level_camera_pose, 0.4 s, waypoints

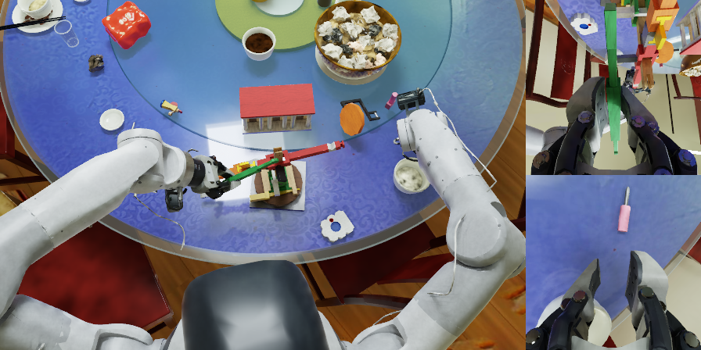R 447 1054 522, 38 84 39, 90 -43 5, 26. L -76 868 319, 60 79 14, -18 -3 98, 12. Camera 1139, -1 93 36, 100 1 0
R612764381538584539590457505026 L481717330560579514482497598012

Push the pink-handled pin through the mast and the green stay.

R620775386539588528592463491027 L481717330560579514482497598000
